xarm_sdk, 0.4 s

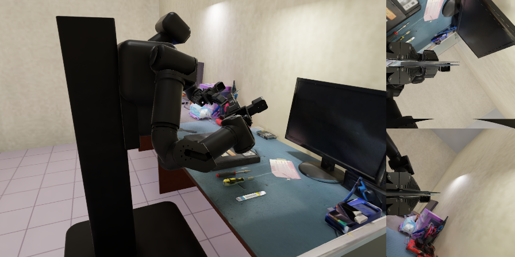R 349 -27 269, 34 91 25, 56 1 -83, 11. L 319 -9 249, 1 -100 0, -57 -1 82, 9. Camera -247 -1026 500, 36 88 -32, 93 -38 0
right.set_servo_cartesian([349.0, -27.0, 269.4, -73.4, -30.4, -29.4])
right.set_gripper_position(85)
left.set_servo_cartesian([319.2, -9.5, 248.8, 90.1, -35.1, 0.5])
left.set_gripper_position(74)

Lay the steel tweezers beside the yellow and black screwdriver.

right.set_gripper_position(0)
left.set_servo_cartesian([319.2, -8.9, 249.2, 90.1, -35.1, 0.5])
left.set_gripper_position(220)
